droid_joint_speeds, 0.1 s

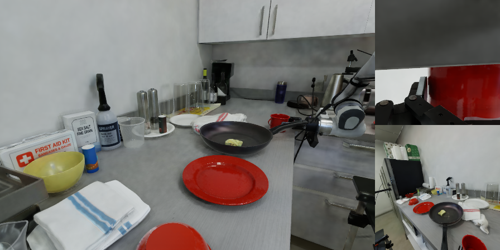R joints -71 49 5 -105 100 97 -156, 477 -482 52, 99 16 2, -16 99 0, 82. Camera 432 584 363, 47 -82 -32, -87 -49 -1

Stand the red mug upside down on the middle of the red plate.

[0.01, 0.00, -0.01, 0.03, 0.00, 0.00, 0.03, 0.49]
